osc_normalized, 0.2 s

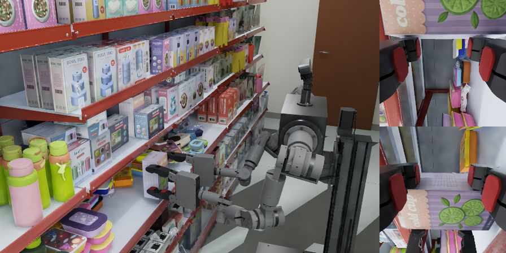R 793 -111 -172, 100 9 0, -1 0 -100, 106. L 803 54 -170, 97 -24 0, 1 4 -100, 106. Base. Camera 63 1697 774, 29 -89 -34, -95 -30 0

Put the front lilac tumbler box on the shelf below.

[0.025, -0.001, -0.062, 0.000, 0.000, 0.000, -1.00, 0.026, 0.000, -0.064, -0.005, 0.002, -0.001, -1.00, 0.000, 0.000, 0.000]
